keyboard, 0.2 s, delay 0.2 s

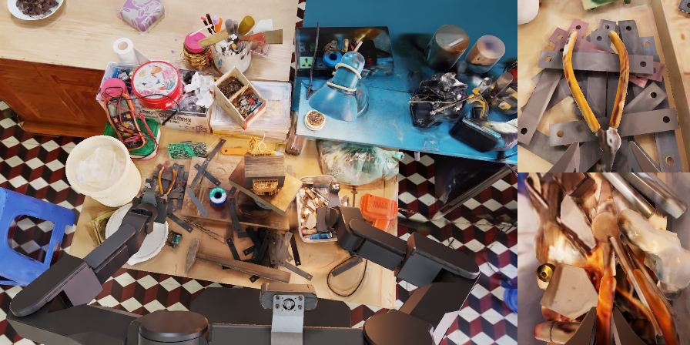R 199 1211 301, -23 96 18, 97 23 0, 9. L -302 1219 377, 15 73 67, 98 1 -22, 31. Camera 1267, 0 93 35, 100 -1 0

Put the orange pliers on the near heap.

R> a5 r20 s4 q2 x9 L> d3 r8 s4
